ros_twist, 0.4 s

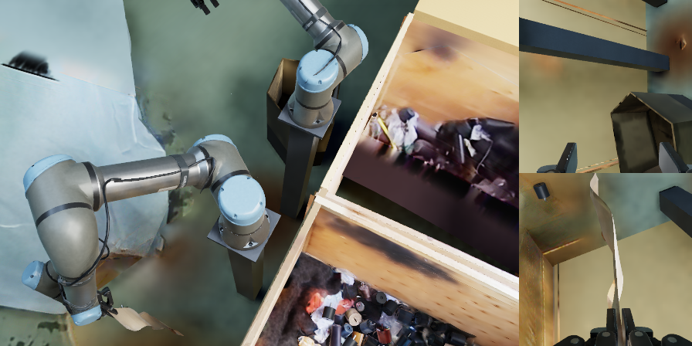R -292 -619 665, 57 6 -82, 24 94 23, 8. L -543 503 892, 77 -23 -59, -61 0 -79, 72. Camera 238 -588 2197, -20 38 -90, 89 46 0

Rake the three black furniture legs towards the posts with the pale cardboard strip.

right_twist: {linear: {x: -0.064, y: -0.147, z: -0.224}, angular: {x: -0.74, y: -0.04, z: -0.03}}
right_gripper: {position: 0.000}
left_twist: {linear: {x: 0.000, y: 0.000, z: 0.000}, angular: {x: 0.00, y: 0.00, z: 0.00}}
left_gripper: {position: 0.072}
